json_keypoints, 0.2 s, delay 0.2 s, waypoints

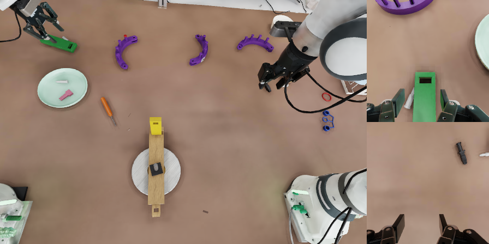R 339 -347 207, 0 1 -100, 3 -100 -1, 58. L 652 443 70, -2 -41 -91, -95 29 -10, 60. Camera -3 7 706, 38 -11 -92, -4 -99 10
{"right": {"points": [339.4, -348.0, 326.7, 338.0, -308.2, 207.0, 340.1, -386.3, 206.4]}, "left": {"points": [655.1, 491.9, 179.3, 614.2, 454.4, 65.7, 690.2, 431.4, 73.9]}}

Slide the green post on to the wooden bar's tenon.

{"right": {"points": [338.7, -348.5, 326.7, 338.0, -308.4, 207.1, 340.1, -386.0, 206.3]}, "left": {"points": [655.9, 494.6, 177.9, 614.2, 458.1, 64.2, 690.2, 434.1, 72.3]}}
